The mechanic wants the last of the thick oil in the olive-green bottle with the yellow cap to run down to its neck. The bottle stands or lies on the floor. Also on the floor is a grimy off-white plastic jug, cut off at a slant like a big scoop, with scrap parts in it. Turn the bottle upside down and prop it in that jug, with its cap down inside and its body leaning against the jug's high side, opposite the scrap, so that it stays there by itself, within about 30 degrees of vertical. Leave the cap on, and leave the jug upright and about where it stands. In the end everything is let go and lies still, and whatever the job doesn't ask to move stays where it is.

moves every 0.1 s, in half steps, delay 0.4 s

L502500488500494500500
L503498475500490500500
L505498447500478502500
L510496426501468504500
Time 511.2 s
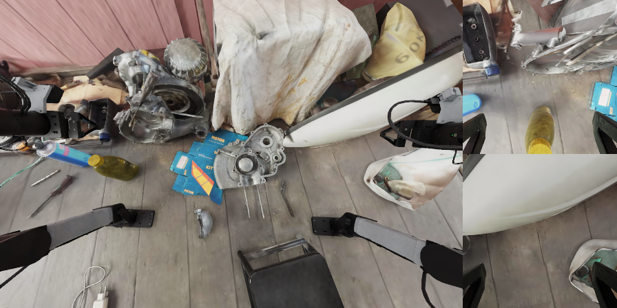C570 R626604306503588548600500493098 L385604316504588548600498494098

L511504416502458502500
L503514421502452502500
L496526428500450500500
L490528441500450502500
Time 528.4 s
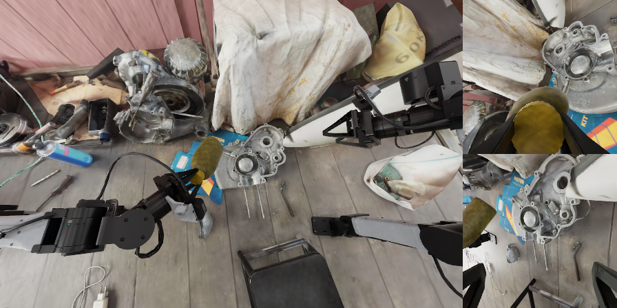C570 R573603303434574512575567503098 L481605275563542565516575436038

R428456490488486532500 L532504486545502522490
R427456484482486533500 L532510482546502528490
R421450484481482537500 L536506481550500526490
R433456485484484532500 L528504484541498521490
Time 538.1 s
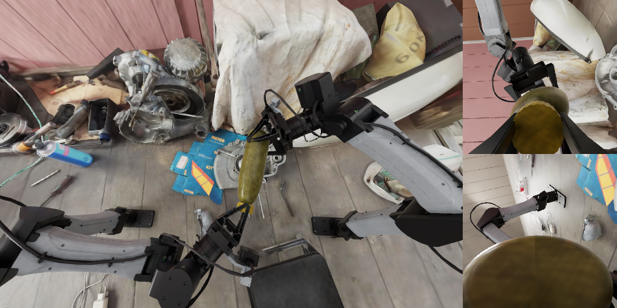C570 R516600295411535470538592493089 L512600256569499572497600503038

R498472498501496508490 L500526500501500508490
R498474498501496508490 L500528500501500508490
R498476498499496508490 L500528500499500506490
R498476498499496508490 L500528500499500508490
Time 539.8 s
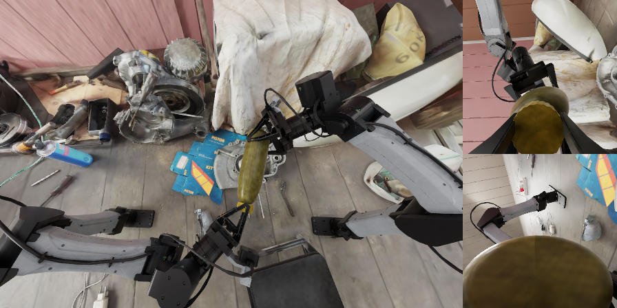C570 R516599295411535470538592494089 L512599256569499572497600504045

R503502495 L451514452499500506507
R522502499498504498490 L436508446499498506500
R541504505499510494490 L433506451501496508500
R568506509502518488490 L445516467501494510500
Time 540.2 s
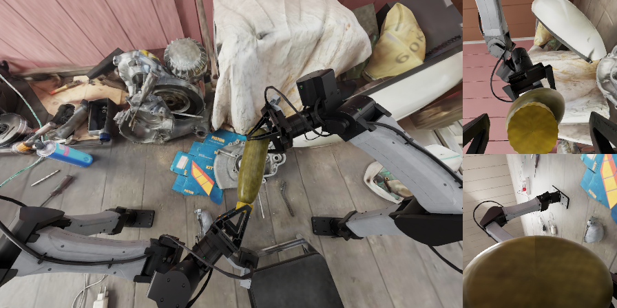C570 R515598295411533470536593496089 L511599253570499572497600504098

R592506510506524483490 L461526483504492512500
R596502505512526484490 L473530492504492512500
R595502503514524486490 L479532497504494512500
R595510501512524482490 L486528498504496512500
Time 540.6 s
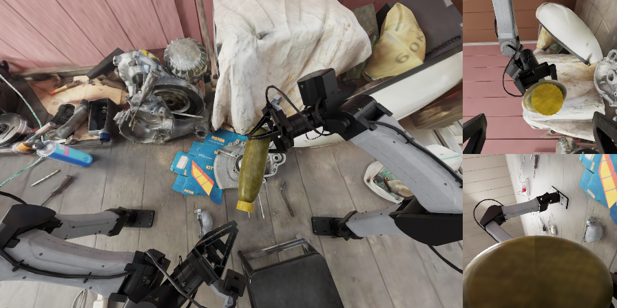C570 R519599297411536473539592492089 L503595243572498570501600502098

R598516505511524480490 L488526502504496512500
R598520507511526480490 L490526501503498510500
R600520505511526478490 L492524499503498508500
R597522501511524478490 L492524499503498508500
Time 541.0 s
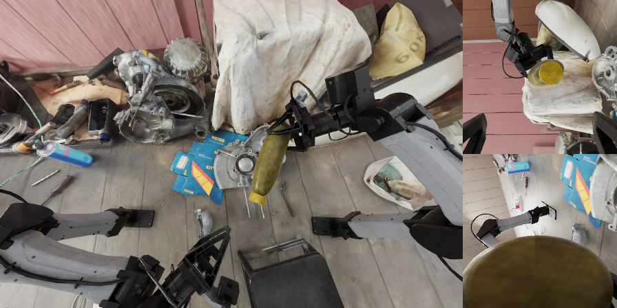C570 R533597299411544488545589491089 L500596242570499571499600502098

R597520499511524478490 L492524499503498508500
R597522499511524478490 L492526499503500510500
R596524497509524477490 L492526499503500510500
R596524495507524477490 L492526499503500510500
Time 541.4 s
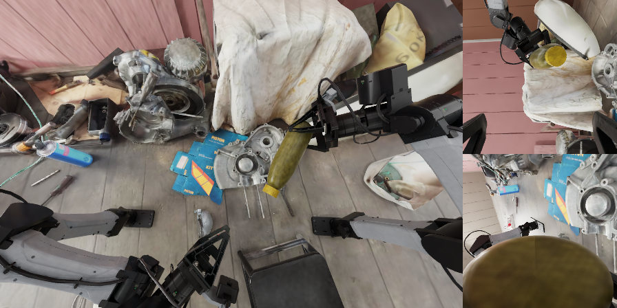C570 R548598302416553504553584489089 L500596242569499572499600502098

R596526495507524475490 L494526499503500510500
R592526494507522477490 L494526499503500510500
R592526492507522475490 L494528499503500510500
R593526489505524475490 L494526499503500510500
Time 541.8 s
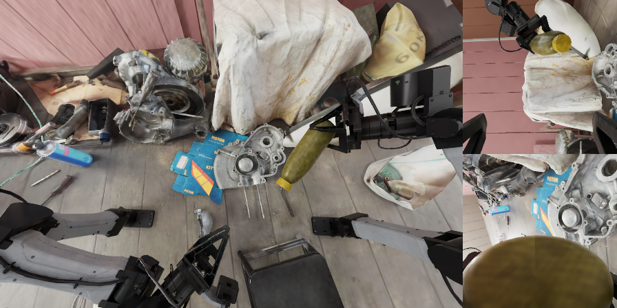C570 R561598303422560518558580486089 L500596242569499572499600502098

R591526490505524475490 L494528499503500510500
R593526487504524473490 L494526499503500510500
R593528483502524471490 L494528499503500510500
R589528484500522474490 L494528499503500510500
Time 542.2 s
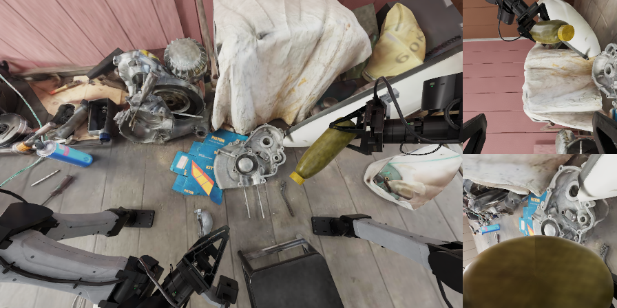C570 R578598304434567533565574481089 L500595242569499572499600502098

R591526484500522474490 L494528499503500510500
R594524481500524472490 L494528499503500510500
R588522480500522472490 L494528499503500510500
R590520478500522472490 L496520499503500508500
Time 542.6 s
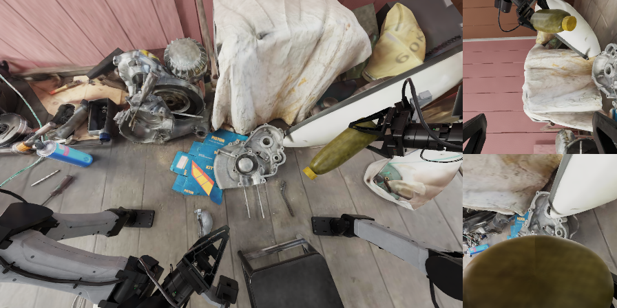C570 R590599304445571544569568476089 L500595242569499572499600502098

R592518475498522472490 L496512499
R590518476498522472490 L496506501
R590514476498522470490 L498504500
R591510473498522470490 L498504500
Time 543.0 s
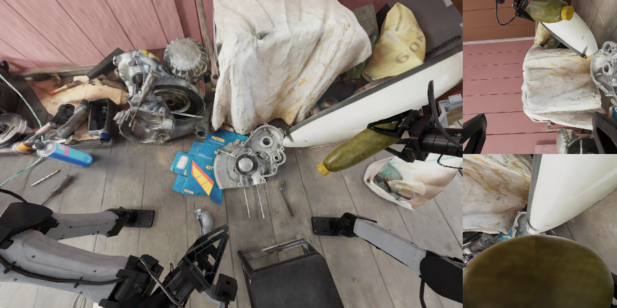C570 R606599303462575554573560467089 L499598242570500572495600504098

R589508472498522470490
R591504471498522468490 L498502500
R587500472498522470490
R581498475500520470490
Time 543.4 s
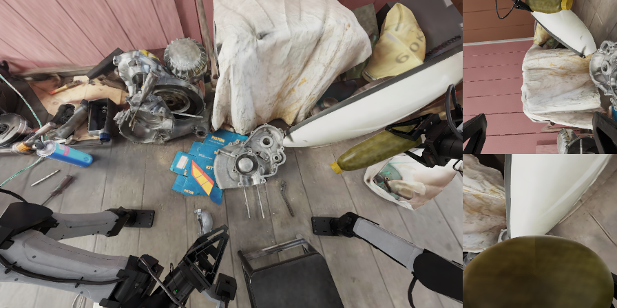C570 R620600301479578559574552458089 L499599242570500572495600504098

R554500481499512478490
R546502480497510480490
R541502478496510482490
R546500480496510482490
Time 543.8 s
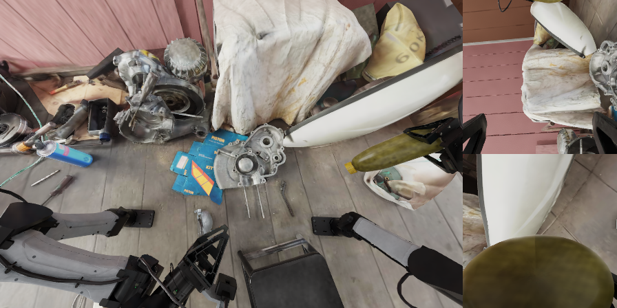C570 R633600298495579561573544449089 L499599242570500572495600504098

R542500480496510482490
R538502483496510482490
R532504486496508484490
R530506484494508487490
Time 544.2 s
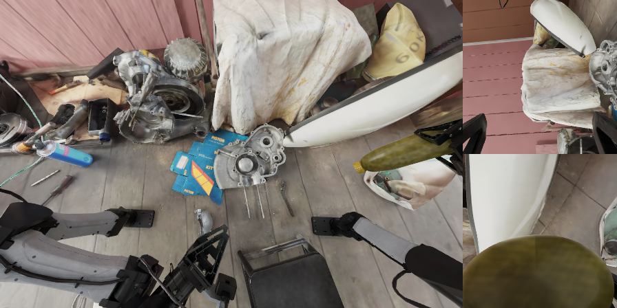C570 R639599297501579561573541446089 L499599242569501572495600504098

R530506482494508489490
R532506482494508487490
R530506484494508487490
R524506485494506489490
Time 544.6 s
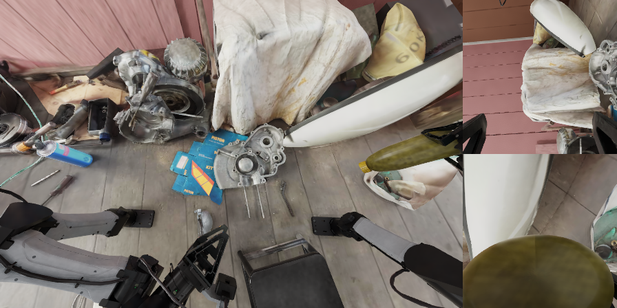C570 R642599297506578562574539444089 L499599242569501572495600504098

R520508485495506491490
R518508485495506491490
R515508488493504493490
R514510486493504493490
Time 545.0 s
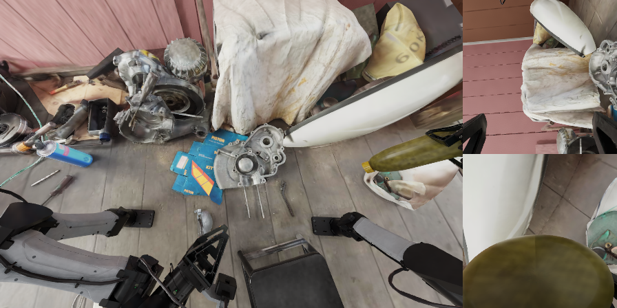C570 R644598296509578562573537443089 L499599242569501572495600504098

R514510486493504493490
R514510486493504493490
R514510486493504493490
R514510486493504493490
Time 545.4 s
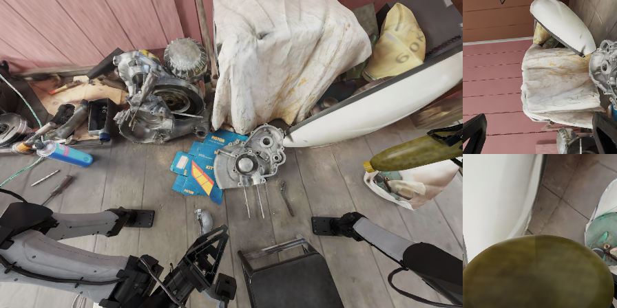C570 R645598296510577563574537443089 L499599242569501572495600504098

R511510488493504495490
R509508489493504495490
R509508489495504495490
R509508489495504497490
R507508489495504497490
R507508489495504497490
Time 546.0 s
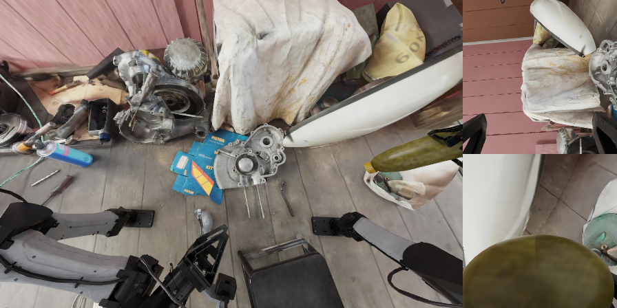C570 R645598296511578562574536443089 L499599242569501572495600504098

R507508491495504497490
R507508491495504497490
R507508489495504497490
R507508489495504497490
R507508491495504497490
R507508491495504497490
R523504491495502493490
R539500493496502488490
R564492497495500480490
R581486501497498476490
R585484503496496474490
R587488500496494474490
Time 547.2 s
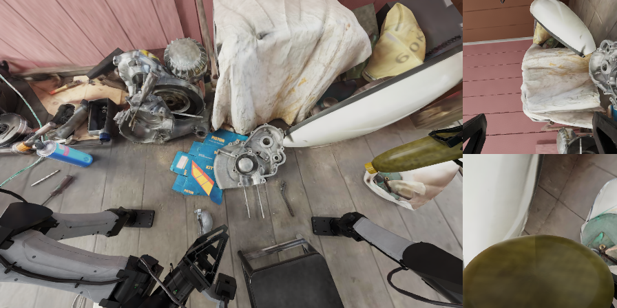C570 R648598295513578562573534442089 L499599242569501572495600504098

R587490500495490475490
R591492500494490473490
R563496500495490478490
R560510498493488481490
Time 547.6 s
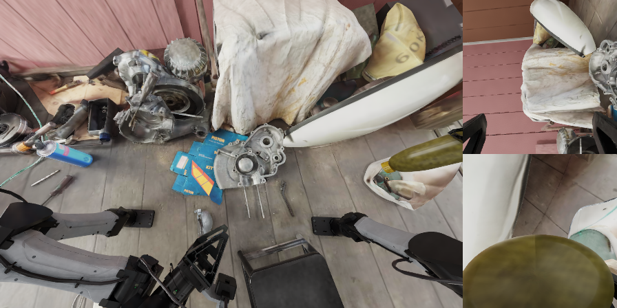C570 R661595296521576562576527441089 L499599242569501572495600504098

R566518499494488483490
R585524501491486481490
R579544501490486483490
R569556503488484485490
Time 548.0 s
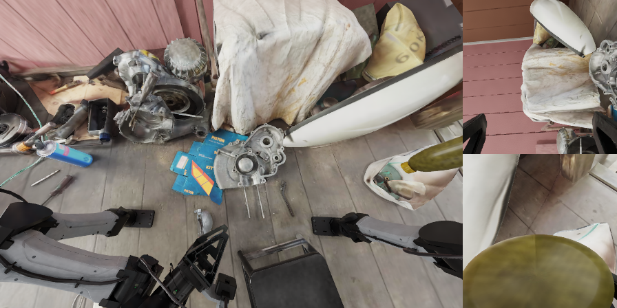C570 R673595296526574562581518444089 L499599242569501572495600504098

R555562501488484489490
R534588495488486498490
R523606491490488499490
R509594489490492501490
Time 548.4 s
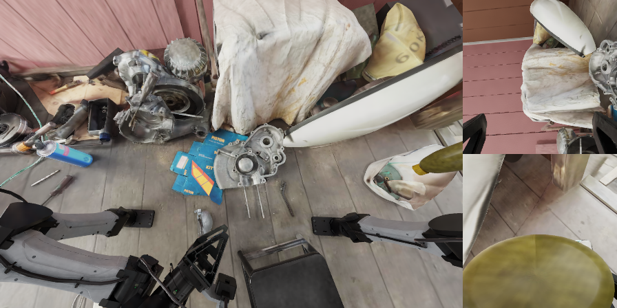C570 R686598297531572562585509448089 L499599242569501572495600504098

R494588483492494503490
R487582482
R485566480
R481558476
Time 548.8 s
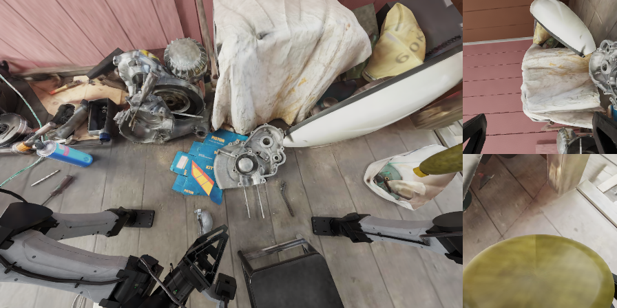C570 R692611298528574562588506452089 L499599242569501572495600504098

R483546480
R483534480
R481536480
R485532482
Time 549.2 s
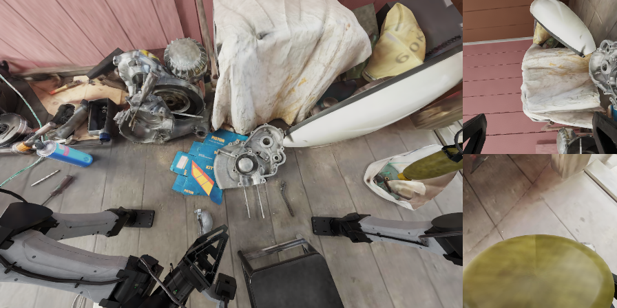C570 R692624297526575561588508454089 L499599242569501572495600504098

R486526484
R486524484
R488520485
R488518484
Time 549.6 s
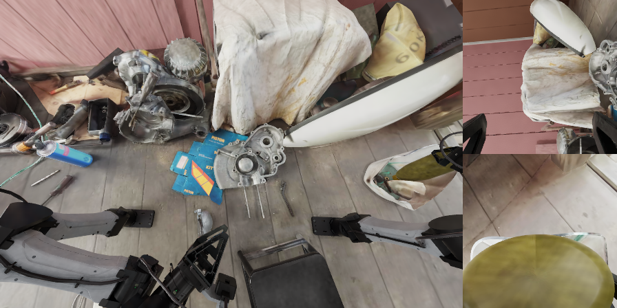C570 R691630296526574561588507454089 L499599242569501572495600504098

R486520486
R486524486
R486524486
R484524486
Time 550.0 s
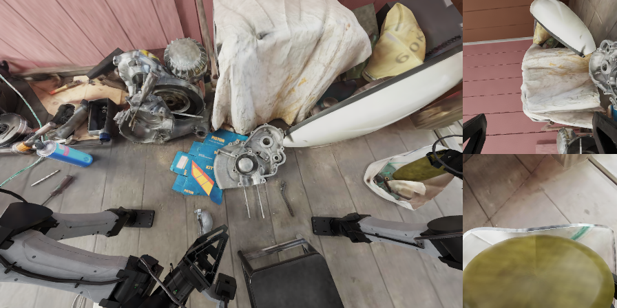C570 R691633295526574562588507454089 L499599242569501572495600504098

R486528486
R486528486
R486528486494500503490
R486528488494500503490
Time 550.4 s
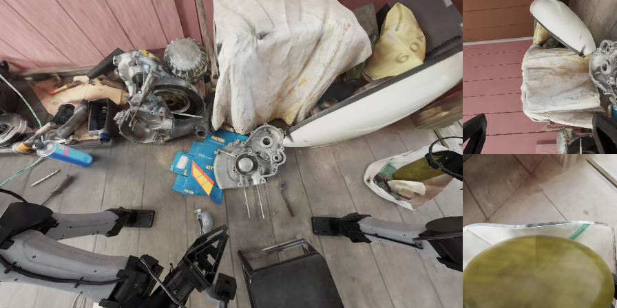C570 R691634295528573562589506454089 L499599242569501572495600504098

R486528488494500503490
R486528486494500503490
R486528488494500503490
R486528488492500503490
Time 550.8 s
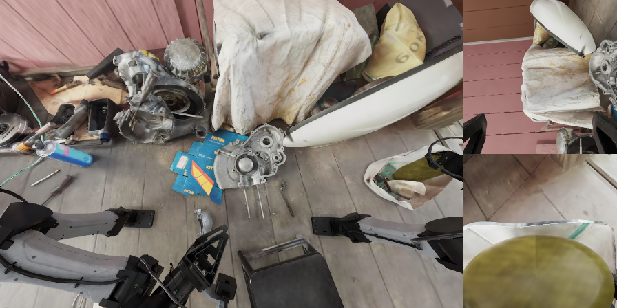C570 R690634295528573563589505454089 L499599242569501572495600504098

R488528487492500503490
R488528487492500503490
R488528487492500503490
R488528487492500503490
R488528487492500503490
R488528487492500503490
R490528487493500505490
R492528489493502505490
R492528489493502507490
R492528489493502507490
R492528489493502507490
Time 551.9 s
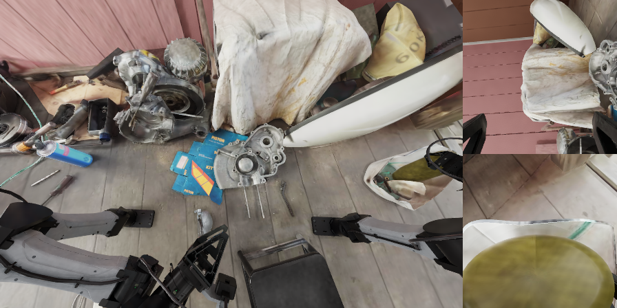C570 R690634295529572563589504455089 L499599242569501572495600504098

R492528489493502507490
R492528489493502507490
R492528489493502507490
R492528489493502507490
R494528489493504507490
R494526489493504507490
R497526490493504507490
R497526490493504507490
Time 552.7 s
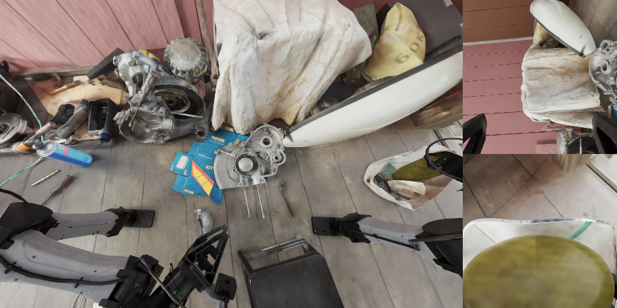C570 R690634295529572564589503455089 L499599242569501572495600504098

R497526490493504507490
R497526490493504507490
R497526490493504507490
R497526490493504507490
R497524492493504507490
R497524492495502507490
R497524492495502507490
R497522492495502507490
R497524492495502507490
R497524492495502507490
R497522492495502507490
R497522492495502507490
R497524492495502507490
R497522492495502507490
R497520492495502507514
R497518492495502507510
R497508492495502507509
R510476503
